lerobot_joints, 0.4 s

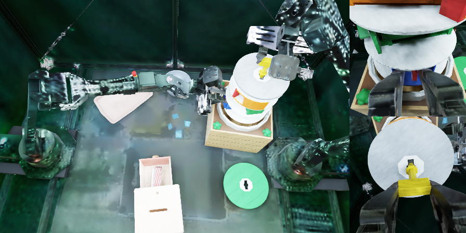R joints -38 -8 -28 1 126 -115, 157 -250 422, -1 -1 -100, 18 98 -2, 42. L joints 20 30 -14 105 -19 -99, 158 -183 228, 0 -94 -35, -100 1 -1, 20. Camera -232 -27 927, 41 2 -91, 5 -100 1
{"right_j1.pos": -37.5, "right_j2.pos": -7.7, "right_j3.pos": -28.0, "right_j4.pos": 1.5, "right_j5.pos": 125.6, "right_j6.pos": -114.6, "right_grip.pos": 67, "left_j1.pos": 19.9, "left_j2.pos": 29.7, "left_j3.pos": -13.6, "left_j4.pos": 105.2, "left_j5.pos": -19.1, "left_j6.pos": -98.6, "left_grip.pos": 32}

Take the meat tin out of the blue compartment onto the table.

{"right_j1.pos": -37.5, "right_j2.pos": -7.7, "right_j3.pos": -28.0, "right_j4.pos": 1.5, "right_j5.pos": 125.6, "right_j6.pos": -114.6, "right_grip.pos": 0, "left_j1.pos": 19.7, "left_j2.pos": 29.6, "left_j3.pos": -13.3, "left_j4.pos": 104.6, "left_j5.pos": -18.8, "left_j6.pos": -98.3, "left_grip.pos": 0}
